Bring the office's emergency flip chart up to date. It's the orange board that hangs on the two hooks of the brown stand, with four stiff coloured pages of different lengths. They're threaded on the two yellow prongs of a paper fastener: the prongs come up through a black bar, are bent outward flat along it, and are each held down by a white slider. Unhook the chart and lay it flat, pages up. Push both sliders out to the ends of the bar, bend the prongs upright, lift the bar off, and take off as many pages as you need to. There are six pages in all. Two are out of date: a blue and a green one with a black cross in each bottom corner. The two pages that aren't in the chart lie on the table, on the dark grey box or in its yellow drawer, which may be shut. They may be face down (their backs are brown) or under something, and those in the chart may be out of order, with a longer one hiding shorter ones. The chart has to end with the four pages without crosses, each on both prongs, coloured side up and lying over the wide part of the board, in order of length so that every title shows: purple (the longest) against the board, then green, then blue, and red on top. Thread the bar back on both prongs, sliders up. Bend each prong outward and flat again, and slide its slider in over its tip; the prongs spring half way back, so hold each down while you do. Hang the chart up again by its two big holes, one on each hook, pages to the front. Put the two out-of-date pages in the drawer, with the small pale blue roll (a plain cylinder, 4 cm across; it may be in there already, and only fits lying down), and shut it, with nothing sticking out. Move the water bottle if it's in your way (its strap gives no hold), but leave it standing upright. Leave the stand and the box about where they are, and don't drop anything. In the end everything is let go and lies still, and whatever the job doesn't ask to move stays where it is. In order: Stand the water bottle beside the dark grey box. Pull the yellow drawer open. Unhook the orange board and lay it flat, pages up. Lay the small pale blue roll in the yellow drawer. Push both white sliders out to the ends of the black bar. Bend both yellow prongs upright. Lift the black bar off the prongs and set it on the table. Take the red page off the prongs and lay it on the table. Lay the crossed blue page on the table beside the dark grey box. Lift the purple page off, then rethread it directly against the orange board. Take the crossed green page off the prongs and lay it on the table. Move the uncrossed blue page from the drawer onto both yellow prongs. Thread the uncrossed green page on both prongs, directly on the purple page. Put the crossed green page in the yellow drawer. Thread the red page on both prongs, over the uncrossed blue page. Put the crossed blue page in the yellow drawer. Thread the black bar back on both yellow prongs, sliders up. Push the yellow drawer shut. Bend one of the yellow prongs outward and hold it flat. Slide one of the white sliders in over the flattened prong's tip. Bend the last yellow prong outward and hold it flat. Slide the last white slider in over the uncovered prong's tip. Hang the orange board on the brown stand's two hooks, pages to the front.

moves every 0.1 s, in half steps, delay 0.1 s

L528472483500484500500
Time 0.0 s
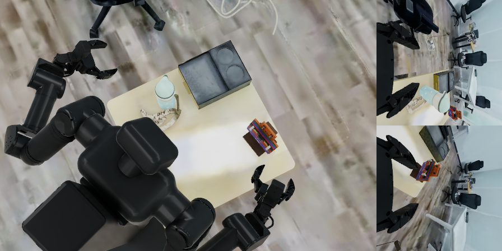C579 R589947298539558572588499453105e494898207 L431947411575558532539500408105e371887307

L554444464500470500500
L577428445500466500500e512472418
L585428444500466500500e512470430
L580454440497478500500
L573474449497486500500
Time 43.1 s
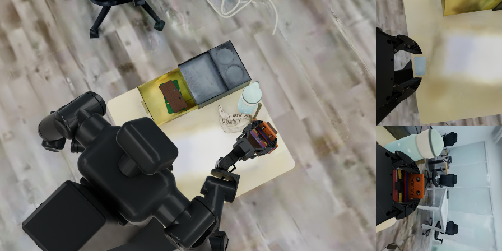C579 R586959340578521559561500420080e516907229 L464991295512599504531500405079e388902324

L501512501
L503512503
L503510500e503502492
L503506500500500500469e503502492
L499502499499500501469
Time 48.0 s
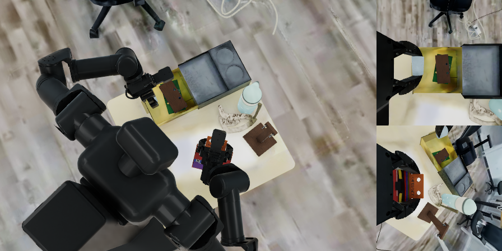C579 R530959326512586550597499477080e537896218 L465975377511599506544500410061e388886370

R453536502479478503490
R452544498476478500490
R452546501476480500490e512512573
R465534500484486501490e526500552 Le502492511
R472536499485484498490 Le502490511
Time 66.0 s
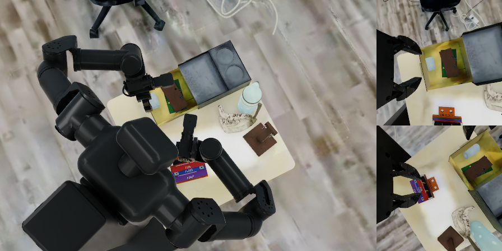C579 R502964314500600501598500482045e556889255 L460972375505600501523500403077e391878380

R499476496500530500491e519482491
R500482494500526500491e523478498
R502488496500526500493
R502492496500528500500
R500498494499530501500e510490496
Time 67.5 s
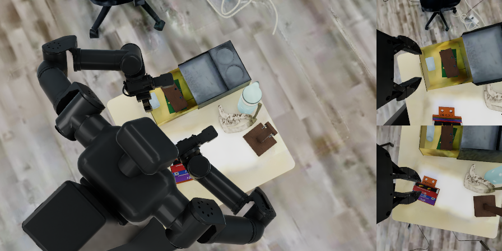C579 R502967314500600501552501414030e556889249 L460972375505600501523500403077e391878380

R493524495499518501500e498502513
R504524502500520497500
R497526497500518500500
R496518496499510501500
R499512499499508501500e504496513
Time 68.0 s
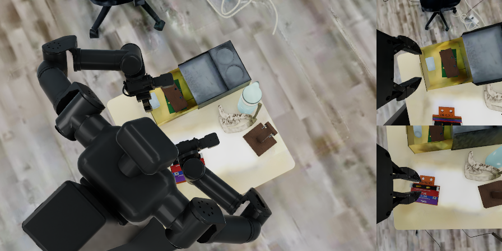C579 R501973313500600500536500407030e554892250 L460972375505600501523500403077e391878380

R500514503500512500500e505496517
R503516500501512499500
R499516499500512500500
R499518496500512500500
R499512499500508500500e502496514
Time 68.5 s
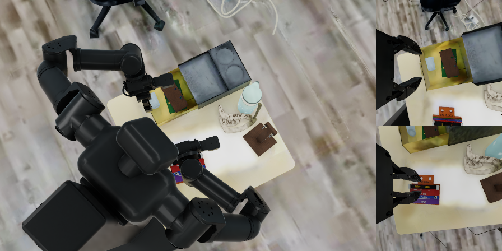C579 R501977314500600501525501403030e553892251 L460972375505600501523500403077e391878380

R499506499e506492516
R503500503
hold
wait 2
R500520500
R500534500
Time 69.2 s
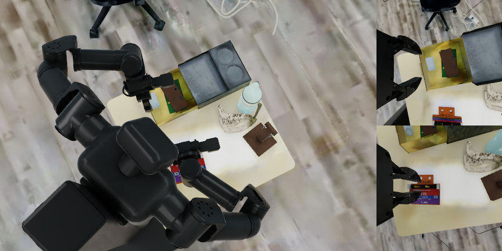C579 R501978314500600501524501403030e553892253 L460972375505600501523500403077e391878380

R500536494
R499528496
R499522496
R499520496e502496514
R499518496e504496516
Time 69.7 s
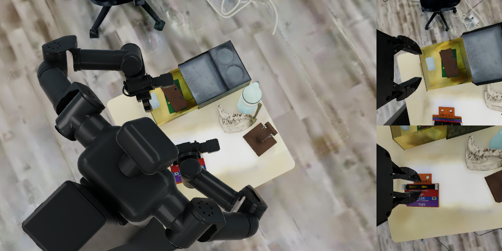C579 R501985314500600501523501403030e552893253 L460972375505600501523500403077e391878380

R504514502
R501516501
R500516500
R497512497
R497506497
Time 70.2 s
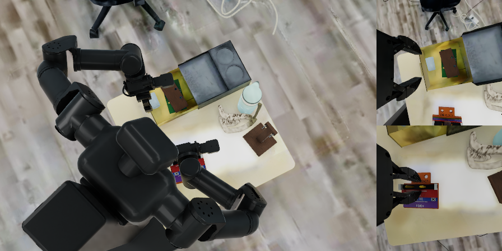C579 R502988314500600501523501403030e552893255 L460972375505600501523500403077e391878380

R497504497
R497502497500500500493
R497502497500500500493
R497502497500500500495
hold
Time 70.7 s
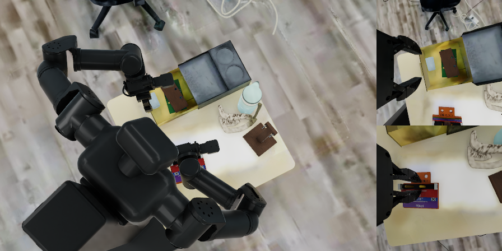C579 R502989314500600501523501403025e551893255 L460972375505600501523500403077e391878380

hold
hold
hold
R500500500500500500483
R500500500500500500483
R500500500500500500488
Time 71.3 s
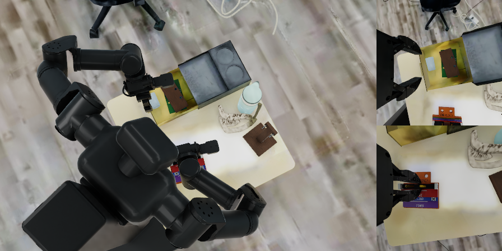C579 R501989313500600501523501403017e551893255 L460972375505600501523500403077e391878380

R500500500500500500492
R500500500500500500492
R500500500500500500492
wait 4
R500480500
R500458500
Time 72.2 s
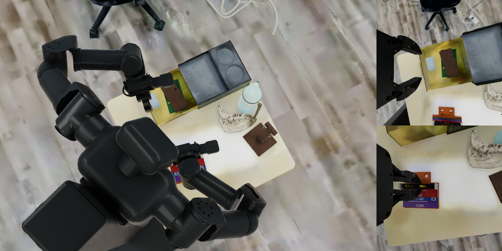C579 R501987313500600500523500403016e552893255 L460972375505600501523500403077e391878380

R503448500
R504448502
R527454503
R547460503e543460496
R569476504e546454491
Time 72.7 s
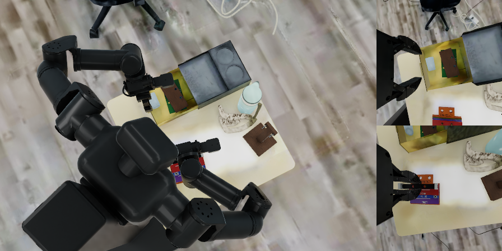C579 R503977313499600500524500403016e556889254 L460972375505600501523500403077e391878380

R578490508
R579498503
R580498505
R580498505
R575498505
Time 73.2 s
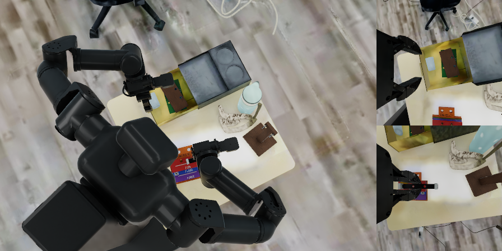C579 R522975313499600500524500403016e565879249 L460972375505600501523500403077e391878380

R571512506
R569526504
R558524501
R551532502
R545540502
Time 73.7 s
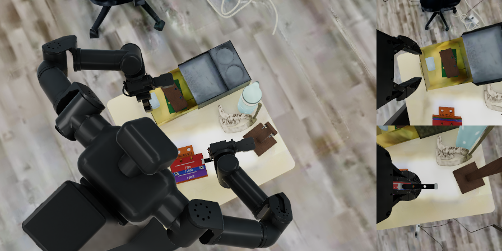C579 R535980314500600501524501403016e568875246 L460972375505600501523500403077e391878380

R545542499
R534534501
R518520499
R510518499
R506522500
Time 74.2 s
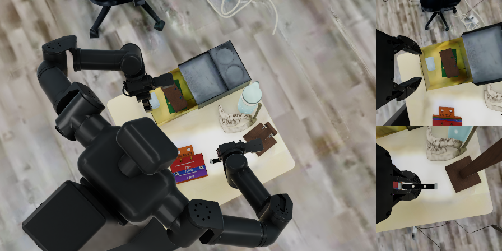C579 R543988315500600501523501403016e568876247 L460972375505600501523500403077e391878380

R507524499
R506520497
R503516497
R504514499
R504514499e492512500
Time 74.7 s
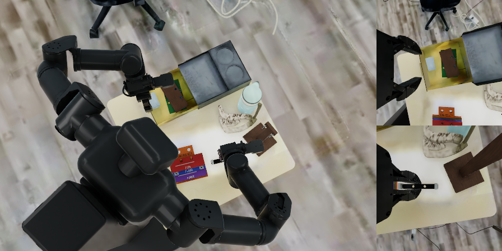C579 R544993315500600501523501403016e566878248 L460972375505600501523500403077e391878380

R504514499e490512498
R501510499
hold
hold
hold
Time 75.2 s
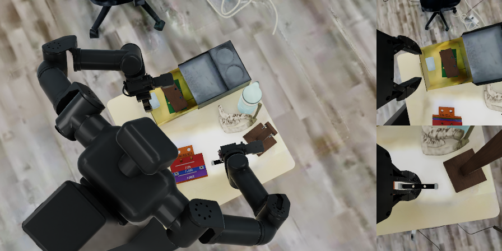C579 R545995314500600501523501403016e565879248 L460972375505600501523500403077e391878380

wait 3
R501500501500500500514
R501500501500500500514
R500500500500500500511
hold
hold
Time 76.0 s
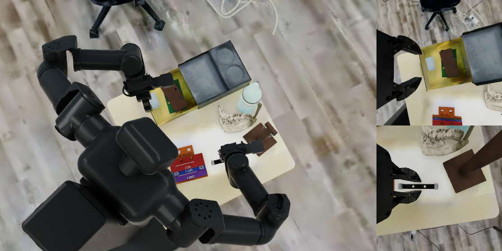C579 R545995314500600501523501403028e566879248 L460972375505600501523500403077e391878380

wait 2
R487468498
R476438498
R449426498500498500511
R427428494500500500511
R414452492501498501521
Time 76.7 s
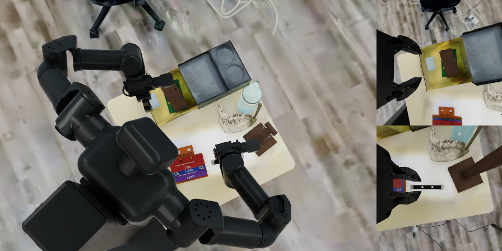C579 R535981314501600500523500403036e566878246 L460972375505600501523500403077e391878380

R420480487500498503516e480528496
R437494487497500503511e480528499
R435498492499500501516
R431498493500500500513
R426502487500498503509
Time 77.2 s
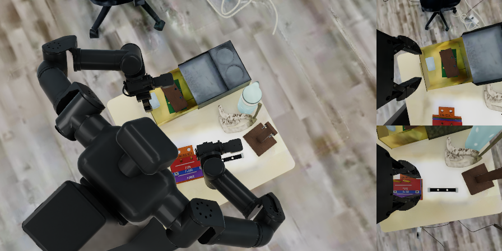C579 R521978313501600501523501403058e563883246 L460972375505600501523500403077e391878380

R458502490
R468502492
R466500493
R459500491
R469502490e495504521
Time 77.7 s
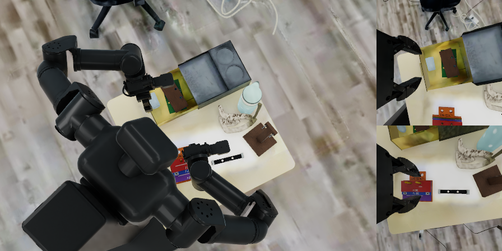C579 R509978311500600501524501403063e559887249 L460972375505600501523500403077e391878380

R475502493e499500523
R482500498
R485500498
R486500497
R483500494
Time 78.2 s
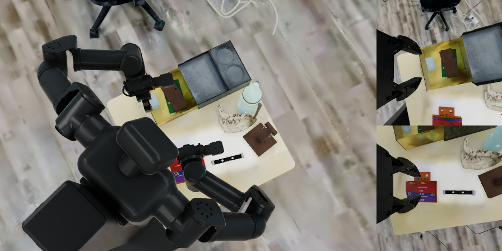C579 R505979311500600501524501403063e557888252 L460972375505600501523500403077e391878380

R483500494e499498520
R489500494e503496519
hold
hold
hold
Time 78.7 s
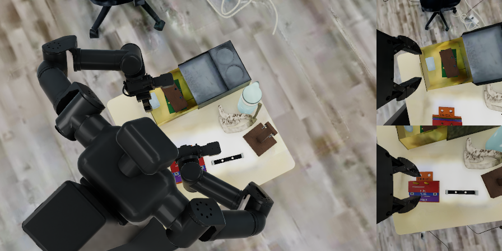C579 R502978310500600501524501403063e557888255 L460972375505600501523500403077e391878380

hold
R500520500
R500536500
R502540496497502500500
R500530494
R500524497
R500520500
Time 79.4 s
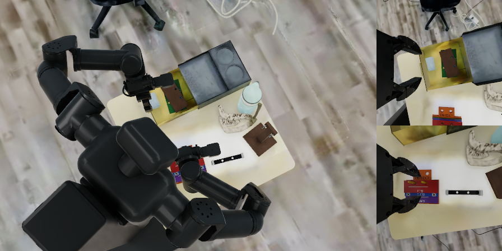C579 R502986310500600500524500403063e555890255 L460972375505600501523500403077e391878380

R500518500
R500516500
R500516497
R499516499
R500512500
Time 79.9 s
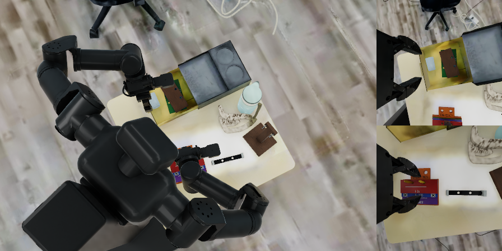C579 R502990310500600500523500403063e554891255 L460972375505600501523500403077e391878380

R500506500
hold
R499502499500500500493
R499502499500500500493
R500500500500500500495
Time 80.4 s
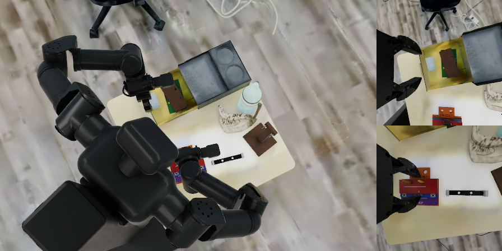C579 R502991310500600500523500403061e553892255 L460972375505600501523500403077e391878380

hold
hold
hold
hold
R500500500500500500480
R500500500500500500480
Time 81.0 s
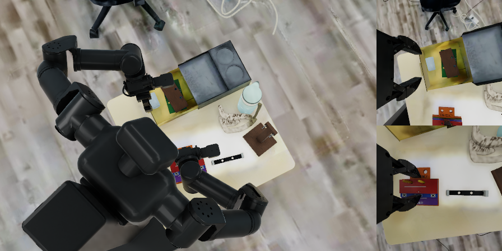C579 R502991310500600500523500403055e553892255 L460972375505600501523500403077e391878380

R500500500500500500485
R501500499500500500489
R501502499500500500489
R501502499500500500489
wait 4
R501480499
R501460499
R500450503
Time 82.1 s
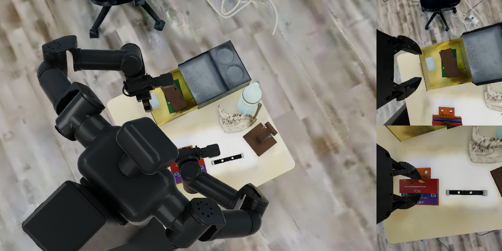C579 R502989310500600500524500403049e554891255 L460972375505600501523500403077e391878380

R500450503
R503448494
R506446486
R512468459500496500490
R517490438500494500490e527472462
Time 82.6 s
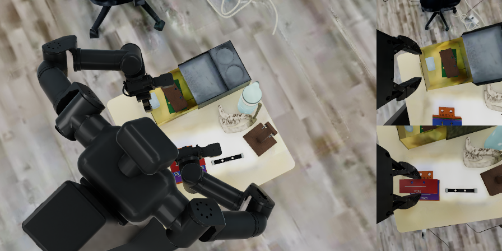C579 R503976308500600501524501403049e559887252 L460972375505600501523500403077e391878380

R519500429497494500490e526472457
R520498433497494500490
R521498432499494499490
R517500438
R514514441499496501490
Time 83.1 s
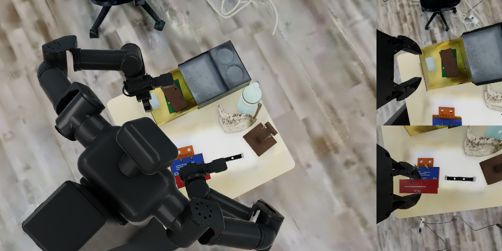C579 R509976290501600500529500404049e564880240 L460972375505600501523500403077e391878380

R514530441
R512524454497498500490
R510534461497496500490
R508544468
R513546458
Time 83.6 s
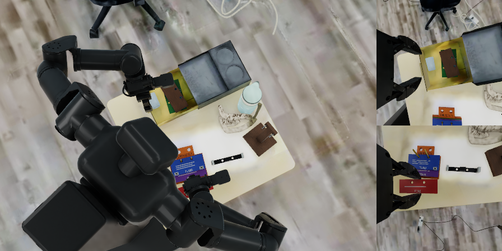C579 R512984280500600501532501405049e565877232 L460972375505600501523500403077e391878380

R507536466499498499490
R505520479e494504484
R502518487e492506488
R502520493
R502522493
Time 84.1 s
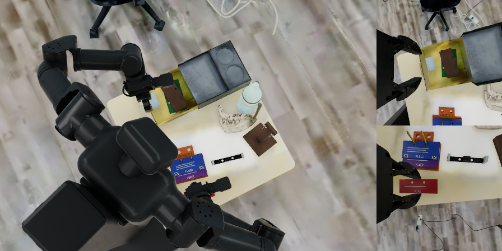C579 R513990276500600500533500406049e563878230 L460972375505600501523500403077e391878380

R497516497
R499514499
R499514499
R499514499
R499514499
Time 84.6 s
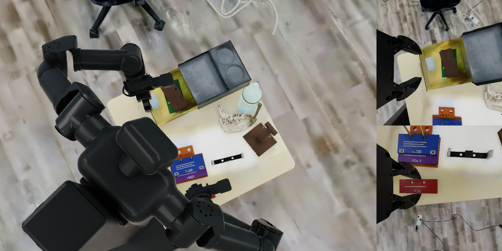C579 R513995274501600500533500405049e562880230 L460972375505600501523500403077e391878380

R497508500
hold
hold
hold
hold
hold
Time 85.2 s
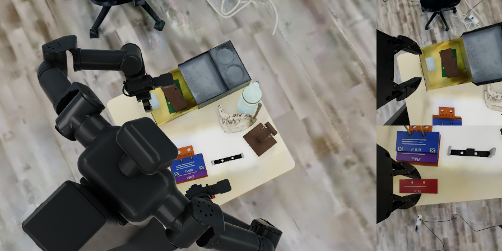C579 R513996274500600500533500406049e562880230 L460972375505600501523500403077e391878380

hold
hold
R500500500499498501514
R500500500499498501510
R504500502501500499508
hold
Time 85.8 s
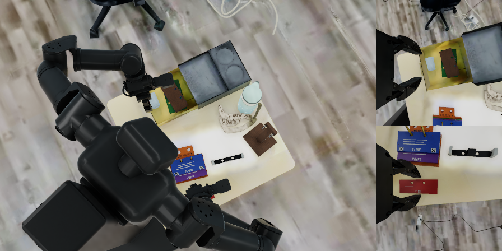C579 R513996275500600500533500406058e562880230 L460972375505600501523500403077e391878380

hold
hold
hold
R498468507500500500506
R497434514500502500506
R490414542500504500505
